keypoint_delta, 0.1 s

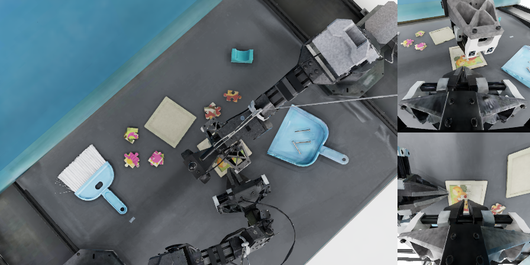R 66 1372 172, -1 100 -3, -62 2 78, 7. L 84 1380 111, -35 47 81, 92 0 40, 0. Camera 1396, 0 99 16, 100 0 0

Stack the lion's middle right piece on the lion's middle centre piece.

R502492500492501504501500493 L499503501497502498497502498
